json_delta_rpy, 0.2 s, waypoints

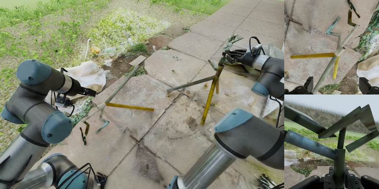R 841 -371 481, 68 70 -23, 73 -66 18, 21. L 371 361 428, 49 0 -87, 1 100 0, 88. Camera 4 -19 945, 63 15 -76, 23 -97 0

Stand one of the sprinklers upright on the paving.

{"right": {"position": {"x": 2.3, "y": -3.4, "z": -6.0}, "rotation": {"roll": 1.1, "pitch": 1.5, "yaw": 0.0}, "grip": 0.00}}
